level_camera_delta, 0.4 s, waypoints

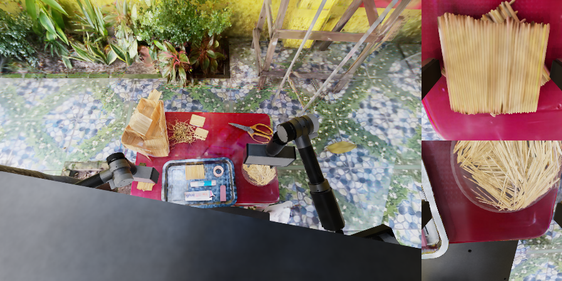R 189 748 227, 1 100 0, 100 -1 -7, 82. L -284 863 197, 0 100 1, 99 0 -13, 73. Base. Head 10 66. Camera 880, 0 91 41, 100 0 0

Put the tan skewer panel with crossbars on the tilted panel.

R501501499500500500500 L500485500499500500498 E499499
